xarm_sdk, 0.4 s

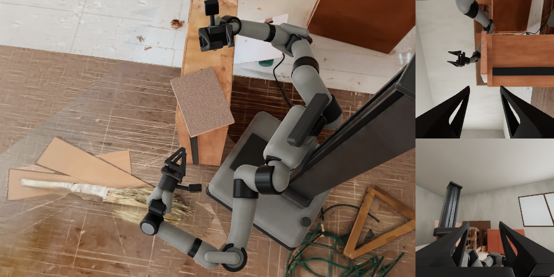R 333 -54 849, -50 51 70, 72 70 1, 59. L 281 238 616, 17 -99 0, 2 0 -100, 59. Camera 42 448 1743, 17 -25 -95, -83 -55 0
right.set_servo_cartesian([332.6, -54.5, 848.6, 0.7, -45.3, -46.2])
right.set_gripper_position(560)
left.set_servo_cartesian([281.1, 238.3, 615.9, -89.8, 0.9, -170.5])
left.set_gripper_position(554)

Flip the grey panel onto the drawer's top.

right.set_servo_cartesian([332.8, -54.4, 848.7, 0.7, -45.2, -46.2])
right.set_gripper_position(568)
left.set_servo_cartesian([279.4, 243.1, 614.5, -89.5, 0.8, -170.7])
left.set_gripper_position(567)
